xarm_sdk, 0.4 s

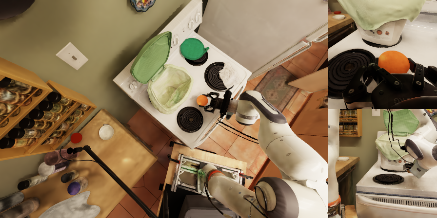R 484 215 66, 10 89 -45, 99 -10 1, 78. Camera 214 414 897, 18 4 -98, 25 -97 0
arm.set_servo_cartesian([484.2, 215.1, 65.8, 179.1, -63.4, 84.8])
arm.set_gripper_position(750)

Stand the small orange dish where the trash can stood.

arm.set_servo_cartesian([529.5, 216.7, 25.7, 179.9, -63.0, 83.9])
arm.set_gripper_position(370)
